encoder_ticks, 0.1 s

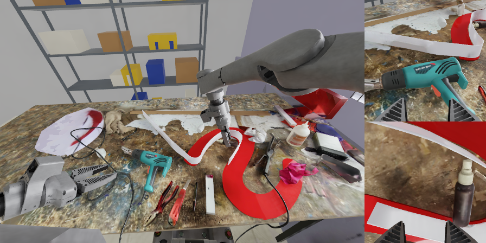R joints 26 -1 -131 -57 40 -64 69, 403 -186 98, -11 -35 -93, 95 -30 0, 48. L joints 152 31 -58 -141 -42 16 -39, 162 326 182, 68 -46 -58, -56 -83 0, 50. Base. Camera -103 25 628, 78 5 -62, 4 -100 -3
2349,2032,555,1404,2507,1322,2829,48,3782,2401,1386,449,1567,2231,1610,50,0,0,2048

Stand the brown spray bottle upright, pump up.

2349,2032,555,1404,2507,1322,2829,49,3782,2401,1386,449,1567,2231,1610,51,10,0,2048
